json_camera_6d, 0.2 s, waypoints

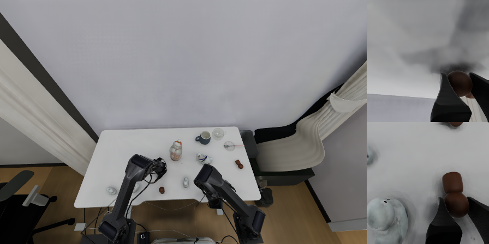R 263 436 983, 41 4 91, 80 47 -38, 35. L -239 318 1078, -46 21 86, -65 59 -49, 35. Camera 1057, 1 -63 -78
{"right": {"position": [0.263, 0.436, 0.983], "rotation": [0.444, -0.882, -0.157, 0.798, 0.469, -0.379], "gripper": 0.035}, "left": {"position": [-0.239, 0.318, 1.078], "rotation": [0.611, 0.780, 0.136, -0.645, 0.590, -0.485], "gripper": 0.035}}

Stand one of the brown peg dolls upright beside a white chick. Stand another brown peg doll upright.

{"right": {"position": [0.263, 0.423, 0.963], "rotation": [0.500, -0.857, -0.124, 0.769, 0.505, -0.392], "gripper": 0.000}, "left": {"position": [-0.238, 0.299, 1.055], "rotation": [0.671, 0.731, 0.123, -0.618, 0.644, -0.452], "gripper": 0.000}}
